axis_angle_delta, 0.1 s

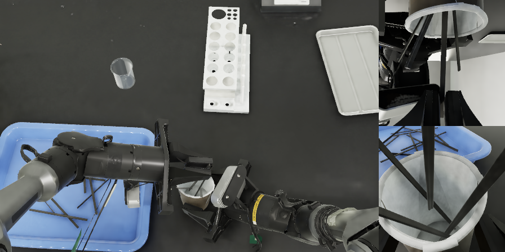R 311 22 44, 37 83 -41, 91 -41 -2, 54. L 315 11 154, 10 -91 -40, 99 10 2, 3. Camera 5 -3 862, 48 5 -87, 4 -100 -4

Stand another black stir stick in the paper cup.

right position: 0.0 0.0 0.0; gripper: 5.4
left position: 0.2 -0.1 -0.2; rotation: -0.85 0.39 0.35 4.1; gripper: 0.1
